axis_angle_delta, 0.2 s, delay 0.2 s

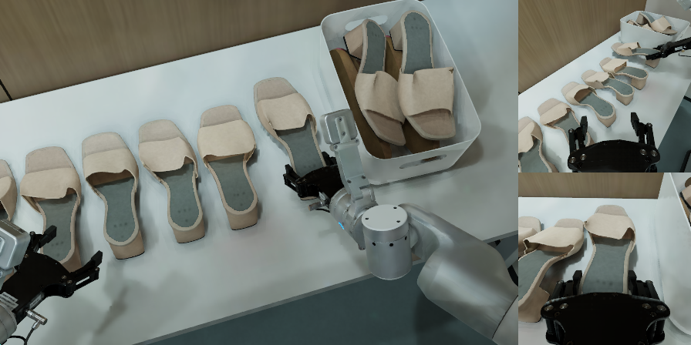R 657 -135 76, 80 13 -58, 13 -99 -4, 57. L 572 239 185, 64 -61 -46, -69 -72 0, 70. Camera 198 76 1055, 43 -12 -89, -27 -96 0

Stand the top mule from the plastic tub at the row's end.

right position: -0.2 1.3 -1.1; rotation: 0.01 0.94 -0.34 3.7; gripper: 1.6
left position: 0.0 0.0 0.0; gripper: 7.1
